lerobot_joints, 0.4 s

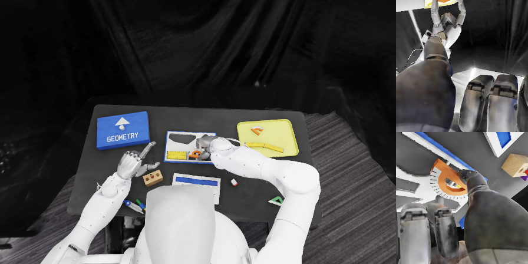R joints 85 -33 -20 86 -68 2 -28, 479 -40 67, -14 29 -95, -99 5 16, 46, tips -49 -70 201, -48 -127 200, -22 -77 99, -3 -78 93, 16 -85 82. L joints 6 -50 62 95 -120 -45 25, 441 162 173, 62 -70 -35, 58 10 81, 94, tips -63 42 199, -66 151 196, -28 75 100, -8 77 94, 9 86 86. Camera 78 -28 1154, 43 -1 -90, -1 -100 0
{"right_j1.pos": 84.6, "right_j2.pos": -32.6, "right_j3.pos": -20.3, "right_j4.pos": 86.3, "right_j5.pos": -67.8, "right_j6.pos": 1.6, "right_j7.pos": -28.3, "right_grip.pos": 48, "right_thumb_x.pos": -49.3, "right_thumb_y.pos": -69.6, "right_thumb_z.pos": 200.5, "right_index_x.pos": -48.3, "right_index_y.pos": -126.6, "right_index_z.pos": 200.4, "right_middle_x.pos": -22.3, "right_middle_y.pos": -77.1, "right_middle_z.pos": 98.7, "right_ring_x.pos": -2.7, "right_ring_y.pos": -78.1, "right_ring_z.pos": 93.0, "right_little_x.pos": 15.9, "right_little_y.pos": -85.0, "right_little_z.pos": 82.5, "left_j1.pos": 5.7, "left_j2.pos": -49.6, "left_j3.pos": 62.3, "left_j4.pos": 95.2, "left_j5.pos": -119.7, "left_j6.pos": -44.9, "left_j7.pos": 25.1, "left_grip.pos": 98, "left_thumb_x.pos": -62.6, "left_thumb_y.pos": 42.0, "left_thumb_z.pos": 198.8, "left_index_x.pos": -65.7, "left_index_y.pos": 151.4, "left_index_z.pos": 196.3, "left_middle_x.pos": -27.6, "left_middle_y.pos": 74.9, "left_middle_z.pos": 99.9, "left_ring_x.pos": -7.9, "left_ring_y.pos": 76.9, "left_ring_z.pos": 94.0, "left_little_x.pos": 9.4, "left_little_y.pos": 85.9, "left_little_z.pos": 86.2}

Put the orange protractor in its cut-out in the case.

{"right_j1.pos": 86.0, "right_j2.pos": -32.1, "right_j3.pos": -22.7, "right_j4.pos": 88.0, "right_j5.pos": -71.6, "right_j6.pos": 1.4, "right_j7.pos": -33.3, "right_grip.pos": 40, "right_thumb_x.pos": -49.6, "right_thumb_y.pos": -69.1, "right_thumb_z.pos": 200.6, "right_index_x.pos": -48.4, "right_index_y.pos": -126.9, "right_index_z.pos": 200.4, "right_middle_x.pos": -22.3, "right_middle_y.pos": -77.2, "right_middle_z.pos": 98.6, "right_ring_x.pos": -2.7, "right_ring_y.pos": -78.1, "right_ring_z.pos": 93.0, "right_little_x.pos": 15.9, "right_little_y.pos": -85.0, "right_little_z.pos": 82.5, "left_j1.pos": 5.7, "left_j2.pos": -49.6, "left_j3.pos": 62.3, "left_j4.pos": 95.2, "left_j5.pos": -119.7, "left_j6.pos": -44.9, "left_j7.pos": 25.1, "left_grip.pos": 100, "left_thumb_x.pos": -62.4, "left_thumb_y.pos": 42.6, "left_thumb_z.pos": 198.9, "left_index_x.pos": -65.4, "left_index_y.pos": 150.8, "left_index_z.pos": 196.5, "left_middle_x.pos": -27.6, "left_middle_y.pos": 74.9, "left_middle_z.pos": 99.9, "left_ring_x.pos": -7.8, "left_ring_y.pos": 76.8, "left_ring_z.pos": 94.2, "left_little_x.pos": 9.4, "left_little_y.pos": 86.0, "left_little_z.pos": 86.1}
